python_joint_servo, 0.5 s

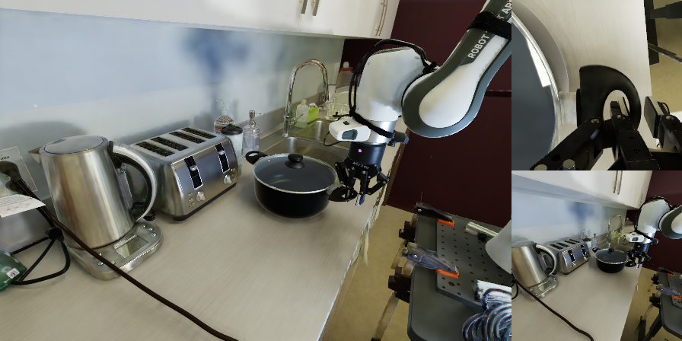R joints 1 -4 6 -164 1 161 -71, 355 42 100, 0 0 -100, -98 22 0, 22. Camera 293 627 450, 46 -76 -46, -84 -53 3
arm.servo_j([0.020, -0.069, 0.105, -2.862, 0.010, 2.814, -1.240])
arm.gripper.move(0.022)

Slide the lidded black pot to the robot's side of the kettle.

arm.servo_j([0.019, -0.048, 0.103, -2.860, 0.007, 2.833, -1.246])
arm.gripper.move(0.000)
